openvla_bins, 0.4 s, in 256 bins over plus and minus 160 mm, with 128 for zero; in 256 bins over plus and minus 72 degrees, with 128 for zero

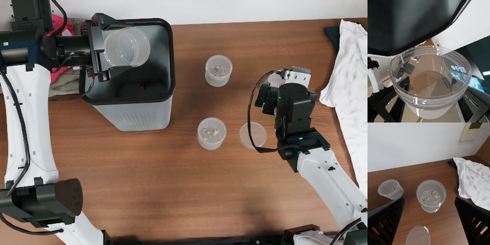R 267 -91 830, 19 -60 77, 98 20 -8, 94. L -111 -155 642, 88 -17 45, -12 -98 -14, 80. Camera 922, 0 -36 -93

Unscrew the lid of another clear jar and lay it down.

128 128 128 128 128 128 255 128 128 128 128 128 128 105
